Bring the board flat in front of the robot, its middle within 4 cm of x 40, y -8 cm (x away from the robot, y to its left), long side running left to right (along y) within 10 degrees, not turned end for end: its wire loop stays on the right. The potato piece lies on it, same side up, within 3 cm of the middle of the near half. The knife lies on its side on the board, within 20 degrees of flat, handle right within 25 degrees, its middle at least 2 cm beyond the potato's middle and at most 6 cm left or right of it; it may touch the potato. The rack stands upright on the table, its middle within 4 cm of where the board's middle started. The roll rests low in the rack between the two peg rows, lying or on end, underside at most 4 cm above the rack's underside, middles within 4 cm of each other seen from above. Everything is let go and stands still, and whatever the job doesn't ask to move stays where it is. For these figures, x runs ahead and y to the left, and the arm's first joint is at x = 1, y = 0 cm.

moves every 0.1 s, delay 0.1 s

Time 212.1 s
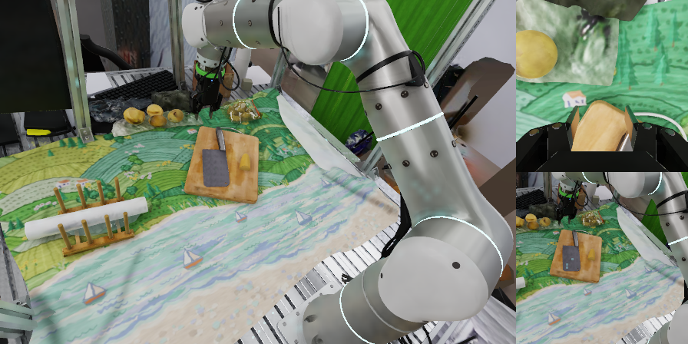C544 R486672481499600500414499449053e541534375

R501513497
R500514498
R501512498
R502513497
R502513497
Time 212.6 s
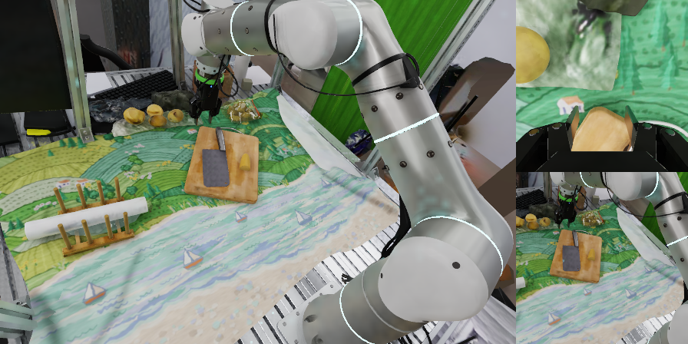C544 R486677480499600500414499449053e540537376

R503511495
R505510493
R507506493500501499500
R509502493
R512500495500502499500
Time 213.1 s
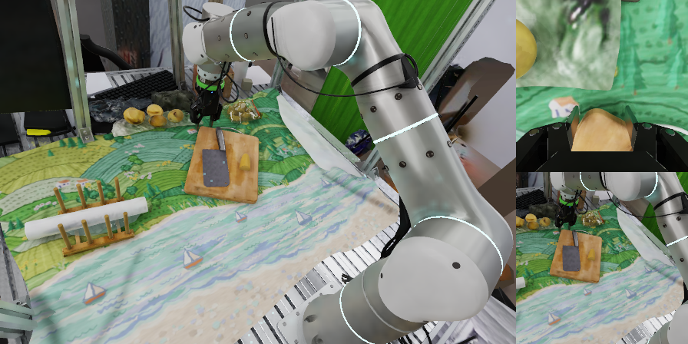C544 R488681478500600500413500450053e540536375

R515500496500504500500
R518500497499505500500
R521501497499505499500
R517501498499503499500
R516501497499503499500
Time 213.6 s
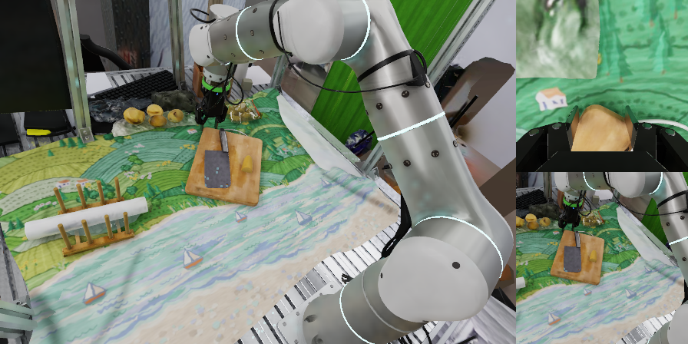C544 R494681478499600500410500455053e542533374

R517501497500504499500
R520502497500505499500
R517502496499503499500
R517502496499503499500
R519502496499504500500
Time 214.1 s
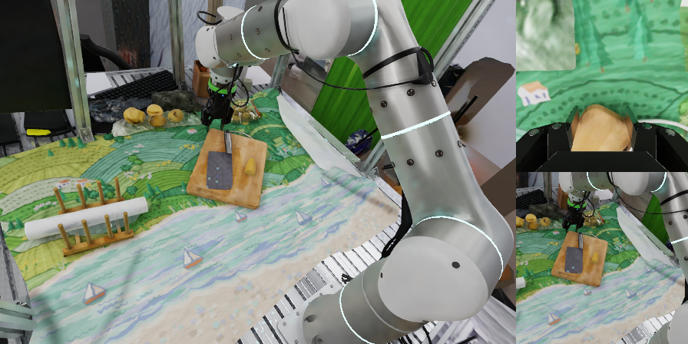C544 R499680477500600501408500461053e544530374

R521502495499505500500
R523502495499506499500
R517501496500504499500
R515501495500503499500
R517501494499504499500
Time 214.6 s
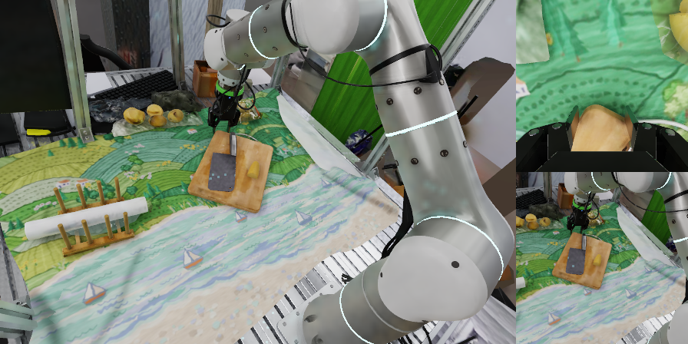C544 R505680476499600501405500467053e546527373

R519502493499504499500
R520502493499505499500
R516502494499504499500
R516501494499503500500
R516501494500504500500
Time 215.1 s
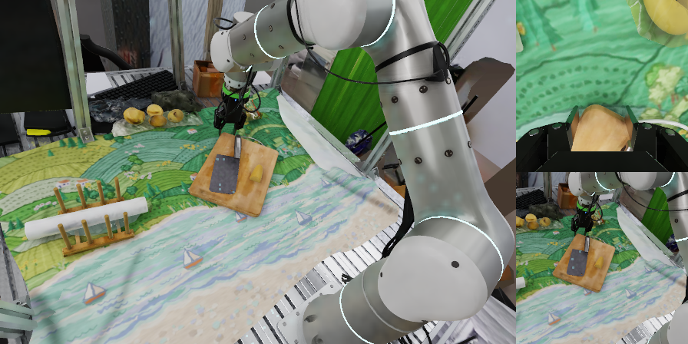C544 R511681475499600500404500473053e547525372

R520501493499505499500
R521502492499505499500
R515502494499503499500
R515502493499503499500
R516501492499504500500
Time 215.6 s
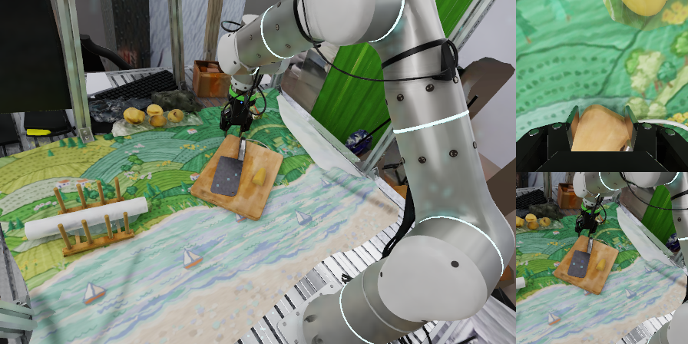C544 R517680473500600500402500479053e549522371

R519501491499505500500
R521502490499505499500
R515502493500503499500
R514502492500503499500
R515501490499504499500
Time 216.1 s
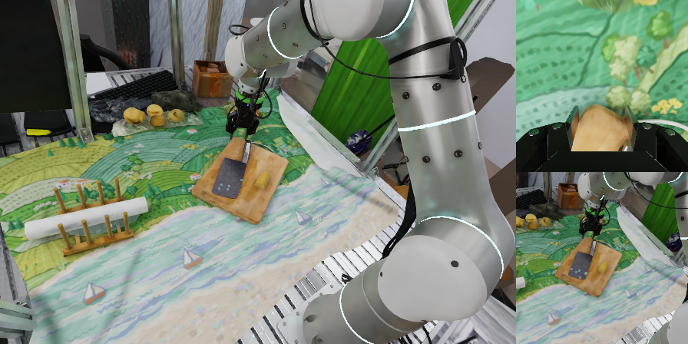C544 R523680471500600501401500486053e550519369

R518501488499505500500
R518502489499505500500
R514502491499503499500
R513502491499503499500
R514501490499504499500
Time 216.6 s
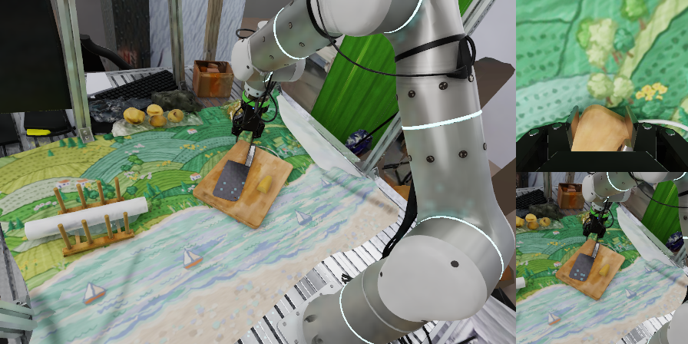C544 R529681468500600501400500492053e552517368

R517501488499504500500
R517501488499504500500
R513502491499503499500
R513502490499504499500
R514502489500504500500
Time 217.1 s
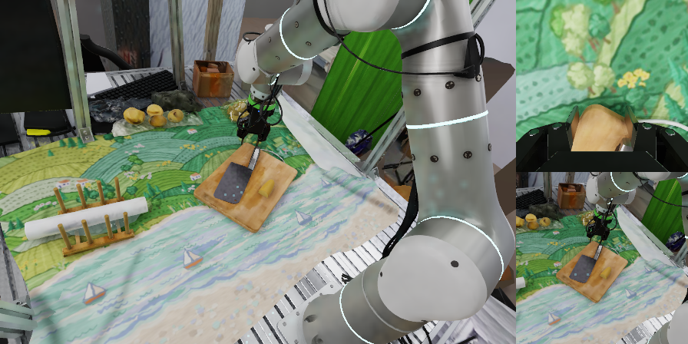C544 R534680465500600500400500498053e553515366

R516501487499504500500
R517502485499505499500
R513502489499503499500
R513503487499503499500
R514503485498504499500
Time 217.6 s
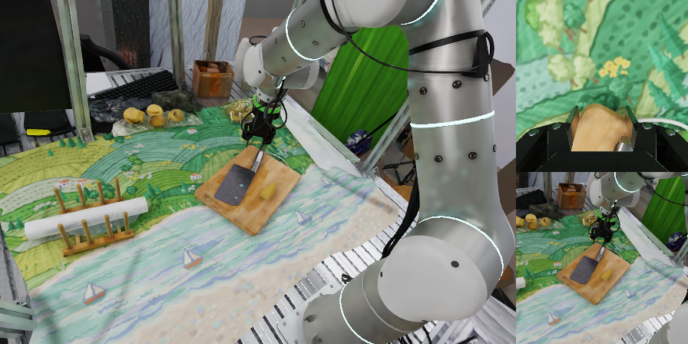C544 R539680462499600502400499505053e554512364

R517504483498504499500
R517504483498504499500
R514505485498503499500
R500500500500500500500
R500500500
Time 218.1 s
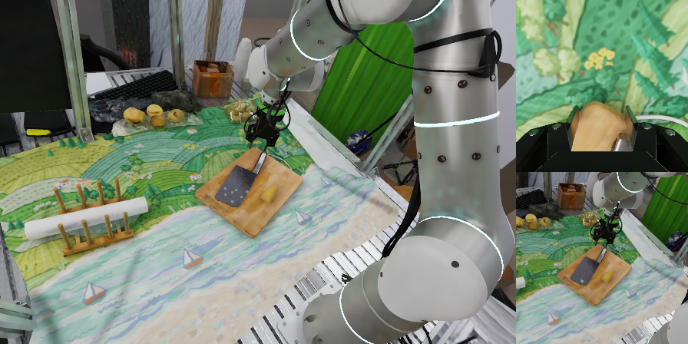C544 R542679460499600502400499509053e555510363

hold
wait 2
R499502500
R498503501499499499500
R498504501
R498504500498498499500
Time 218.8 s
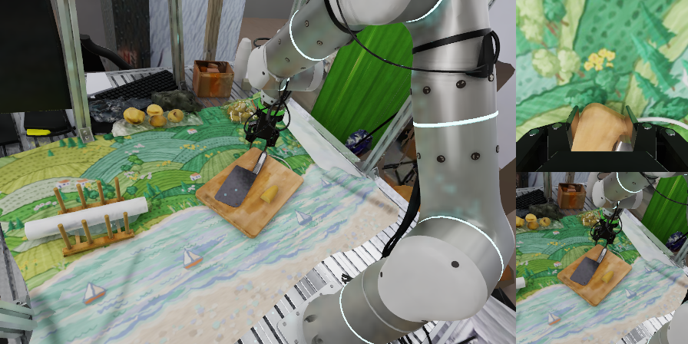C544 R541680460500600501400500508053e555511363

R501503496499500500500
R504502493
R509501488499503500500
R512501486499505500500
R512502486499505500500
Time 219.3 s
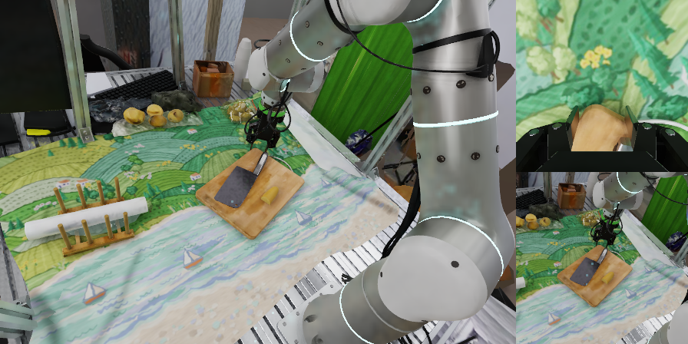C544 R543680458500600501401499511053e555510363

R513502486499504499500
R513501485499504499500
R513501484499504500500
R510501487499503500500
R510502487499503500500
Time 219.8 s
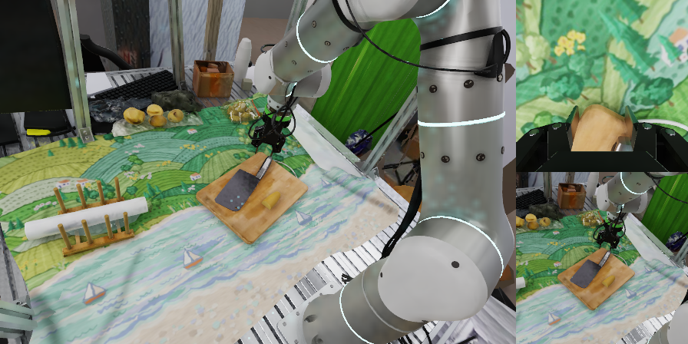C544 R548680454500600500402500517053e556508361

R511502486499504500500
R513502483499505499500
R510501486499503499500
R509501486499503500500
R509501486500504500500
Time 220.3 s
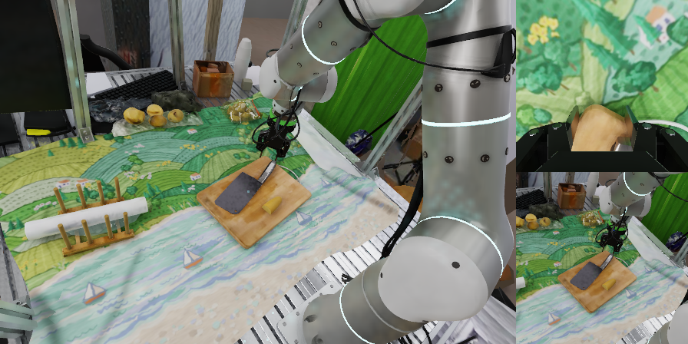C544 R552681449500600500403500523053e557506359

R511501484499505500500
R509502485499503499500
R509502485499503499500
R509501484499503500500
R511501482499504500500
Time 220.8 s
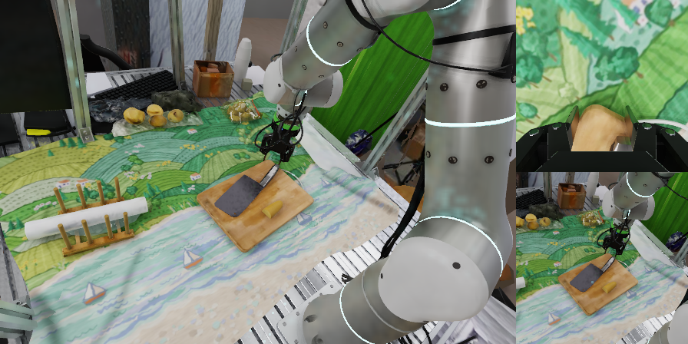C544 R556681445500600501404500529053e558504356

R509501486499503500500
R508502485499503500500
R508501485499504500500
R509501483499504499500
R509501484499504499500
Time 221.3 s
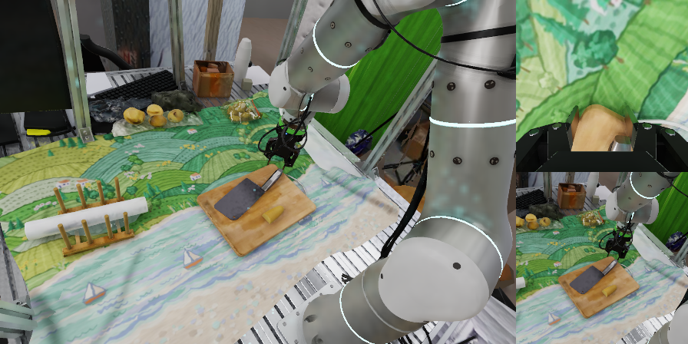C544 R560680440500600501407500536053e559502354

R508502484499503500500
R506500490
R504499495
R500485498499499500500
R498472499500498500500
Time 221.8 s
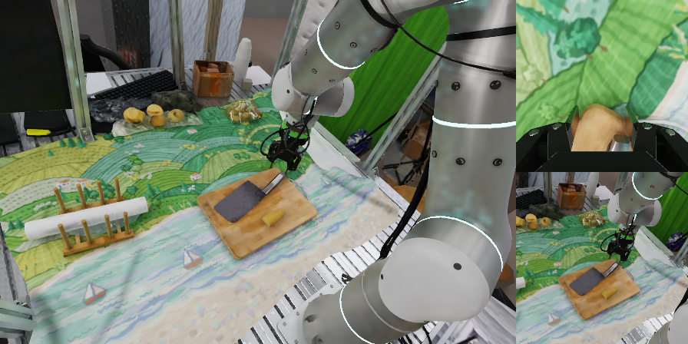C544 R562679436500600499407501537053e561499350

R488459499501493500492
R481453493501489500492
R474451487501485501492
R471452484500483502500
R473458484500486502500
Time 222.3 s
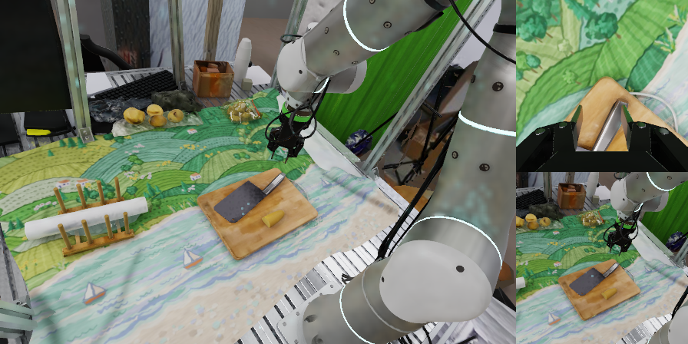C544 R555659431501600499402501518045e569490338

R474463487501488502500
R483479491501492501500
R491492495500497501500
R498499496
R499500497
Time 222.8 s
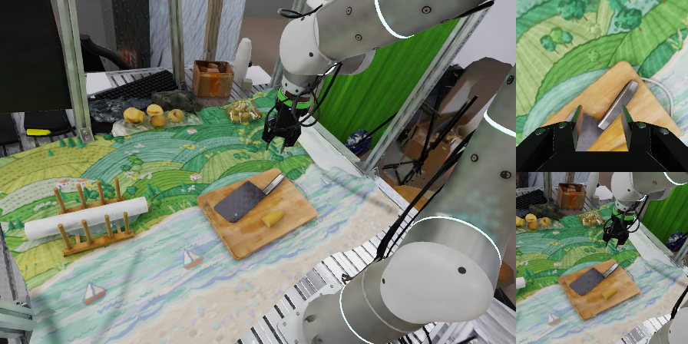C544 R549650428500600499400500507045e575486330

hold
hold
R495499499500498500500e499500499
R481499498500491499500e495501500
R461499496501482499500e490502501
R439499491501474499500e484503501
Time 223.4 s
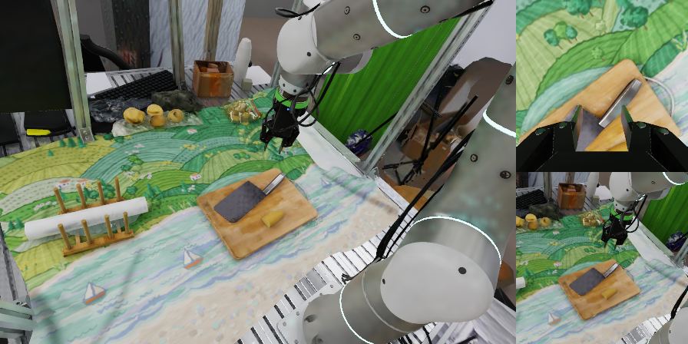C544 R543650427501600500400501495045e573487330

R421499483500467499500e478505501
R406499475500461500500e474506500
R395499465500456500500e470507498
R388500451500453499500e468508496
R385501437500451500500e466509493
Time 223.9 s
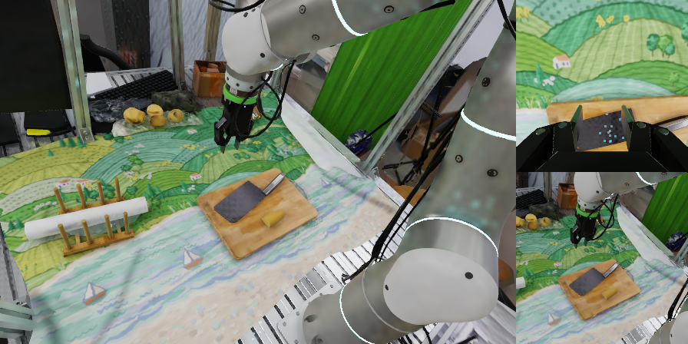C544 R502650414502600500426502432045e562489329

R386502424499450500500e466509490
R394503414499450500500e467510489
R401503408498452501500e468510487
R413503404498455501500e470510485
R426503406498460501500e473510485
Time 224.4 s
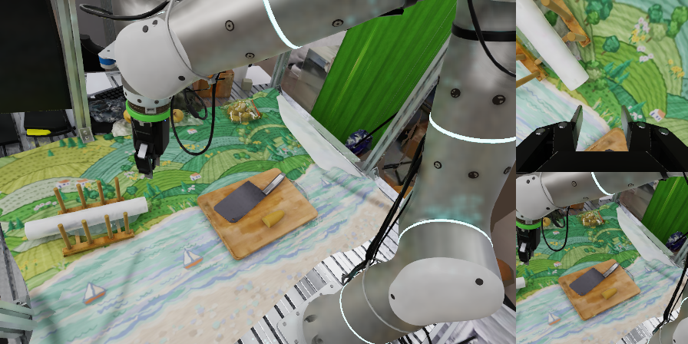C544 R459650381502600500495500400045e550493325

R440502412498465501500e477509485
R454502424498471500500e481508487
R468501442499479500500e486506490
R479501464499487501500e491504493
R491501484500494500500e496502497
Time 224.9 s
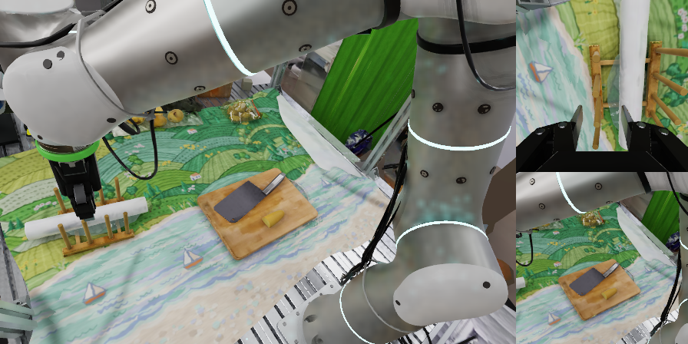C544 R436651345501600498547497412045e541496319

R497501496
hold
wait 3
R500504500
R500508500
R500512500
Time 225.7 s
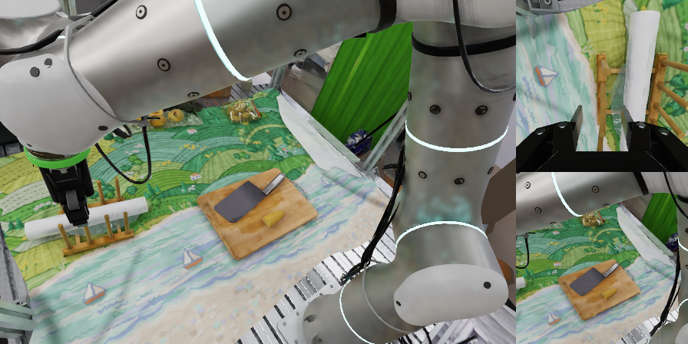C544 R435652344501600498547498412045e539497319

R501515500
R503517500
R503517500
R503517500
R503517501
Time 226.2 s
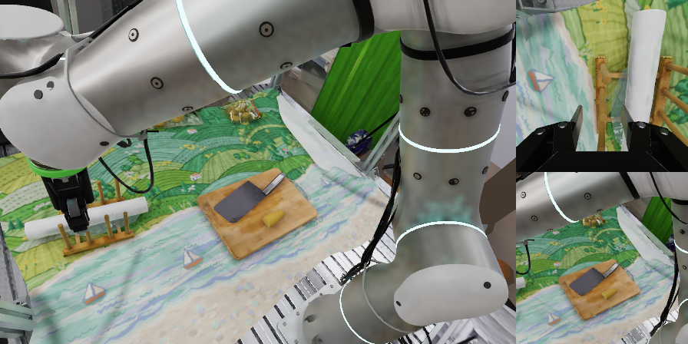C544 R434659344501600498548498412045e536499319

R503511501
R503510501
R501509502
R502507502500501500460
R503504502500501500460
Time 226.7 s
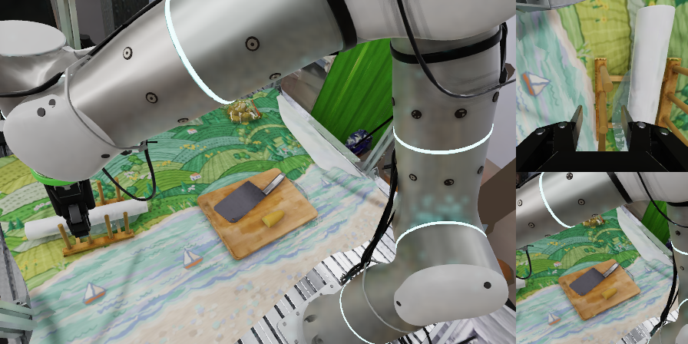C544 R435663344501600498547497412045e534500319

R502502501500500500460
R502501501500500500472
R501501501500500500489
R501501501500501500490
R501501501500501500490
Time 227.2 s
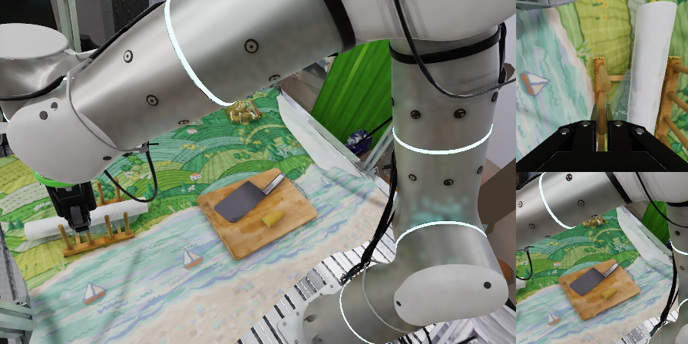C544 R435663344501600498547498412010e534500319

R501501501500500500490
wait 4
R503491502
R504482504500498500490
R504474506500496501490
R501471508500496501490
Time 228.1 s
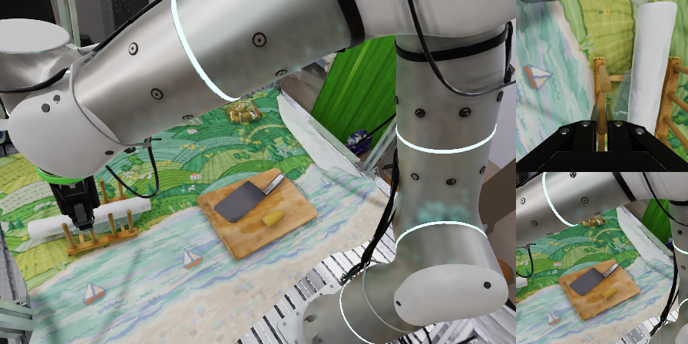C544 R437659345502600498550497413010e536499319

R500480504
R496489502
R496495500
R497497500
R497497500
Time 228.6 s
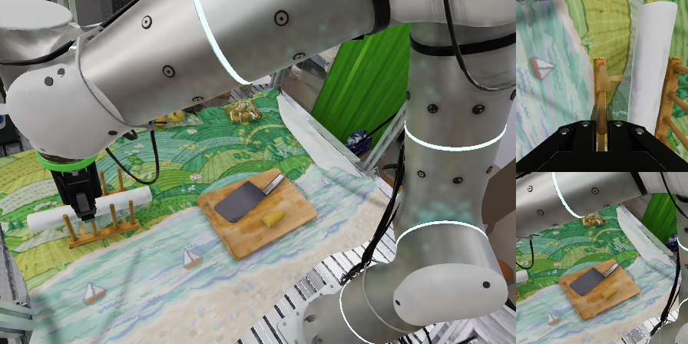C544 R438655346502600498551497414010e539497320

R497497500
R497497500
R498497501
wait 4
R503500507e502499502
R513500527500499500490e506498507
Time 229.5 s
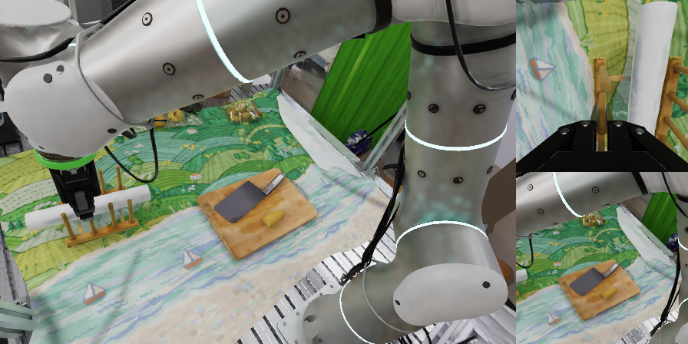C544 R437654346502600498552497415010e541497321

R528500556501499500490e512496513
R547501583501500500490e518495519
R566502602e523494523
R583503610500503499490e527494525
R597502609500503499490e531493525
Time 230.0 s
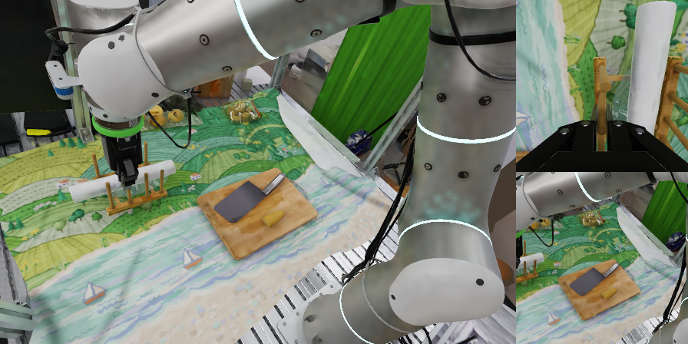C544 R458654382501600498560498420010e548495328

R606502600500503499490e533493522
R609502587500503500490e534493518
R606502570500504500490e531494515
R596502553500504499490e528495511
R576502536499503500490e521496508
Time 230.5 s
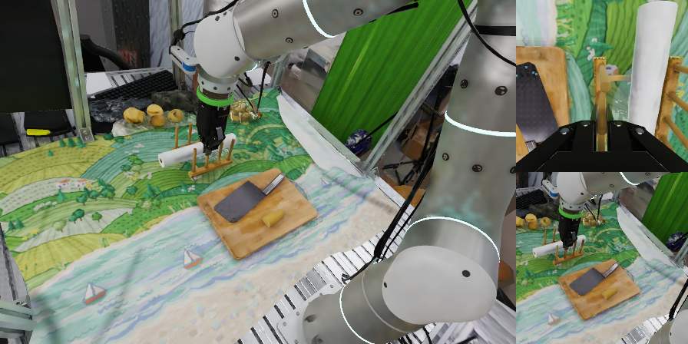C544 R505654420502600499561498421010e561492336

R548502520e513498505
R523502509500503500490e506499502
R507501502
hold
hold
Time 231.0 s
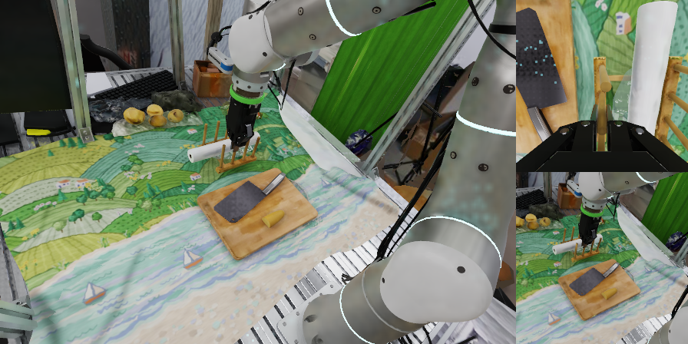C544 R517654425501600498560498420010e565491338

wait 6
R500505500
R500509500
R501515499
R501518497
R502513497
R502512497
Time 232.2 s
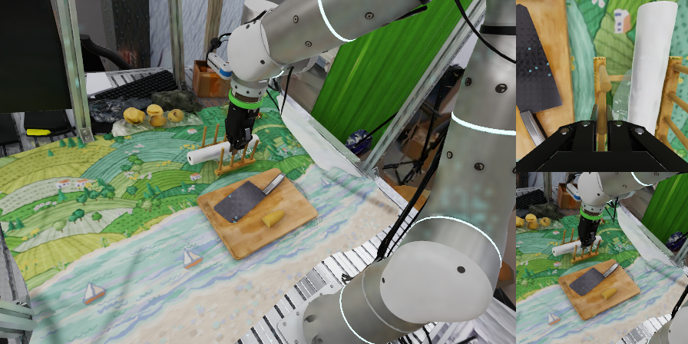C544 R517659426501600498560498420010e564493340

R500512499
R500512498
R501510497
R501506497499500500535
R501503498499500500535
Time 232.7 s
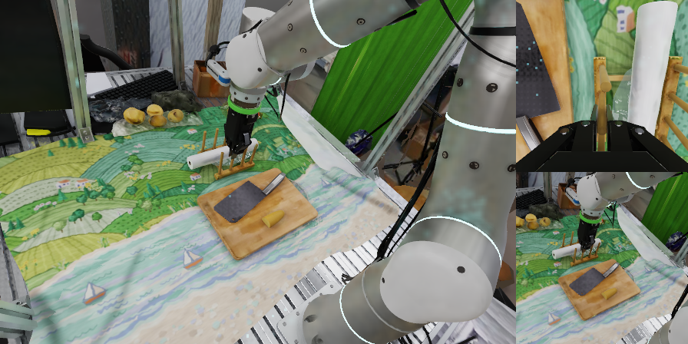C544 R517663425501600498560498420010e562494341

R501502499500500500535
R500502499500500500525
R501502498500500499511
R501502498
R501502498
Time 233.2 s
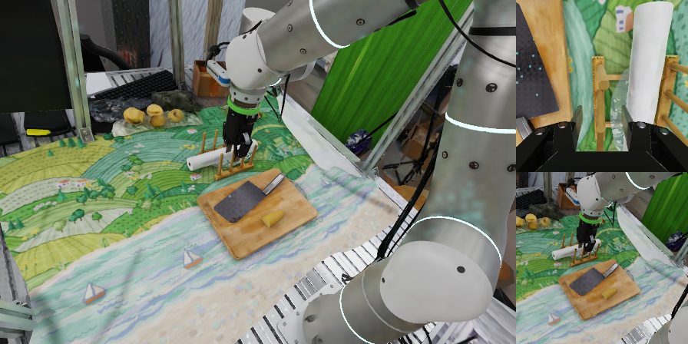C544 R516663426501600499560498420045e562494342

R502502499
R502501499
hold
hold
hold
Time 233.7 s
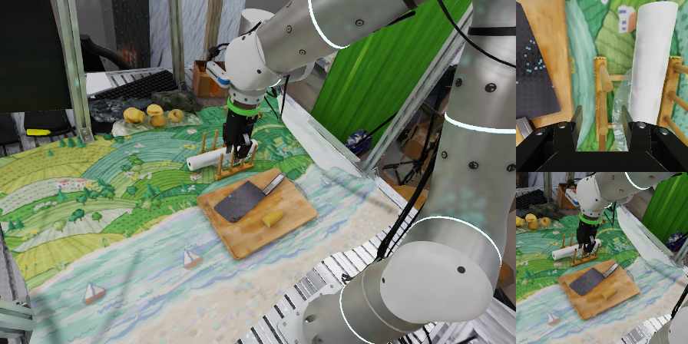C544 R517663425502600498560498420045e562493341

R500487500
R500475500
R496460504
R494452507
R493453508502500502540
R493457507502500502540
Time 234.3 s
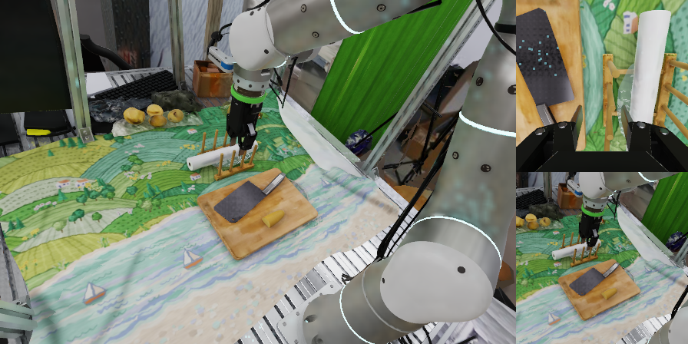C544 R518648424503600497560496420045e567490336

R495474505501500502540
R495487505501500502535
R498497503500501501522
R499499501500501500509
R499498502
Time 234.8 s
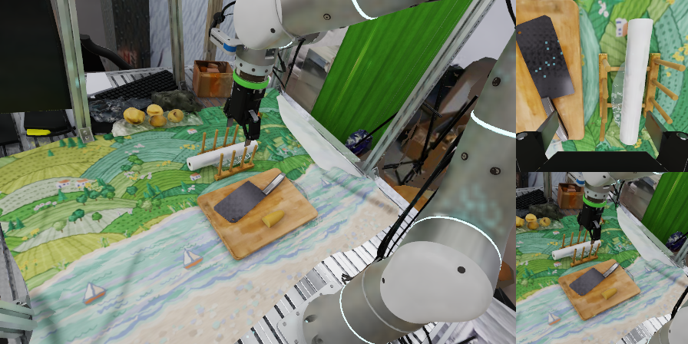C544 R517642425502600498559497419094e571488333

hold
hold
hold
hold
hold
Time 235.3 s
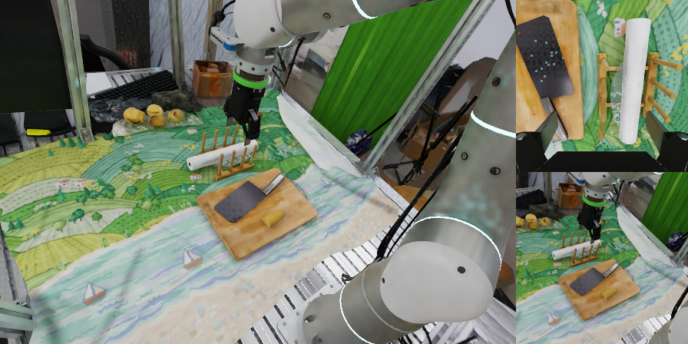C544 R517642425502600498559497419094e571488333

hold
hold
hold
hold
hold
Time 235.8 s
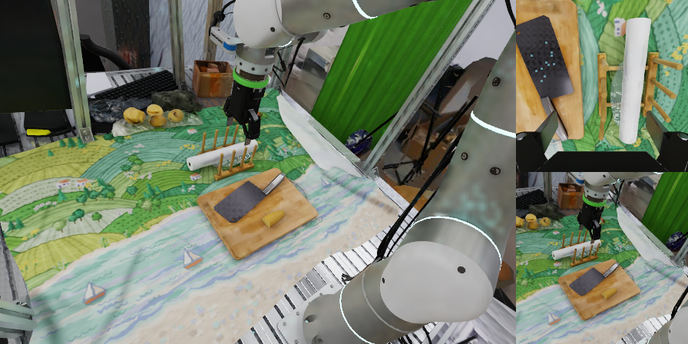C544 R517642425502600498559497419094e571488333

hold
hold
hold
hold
hold
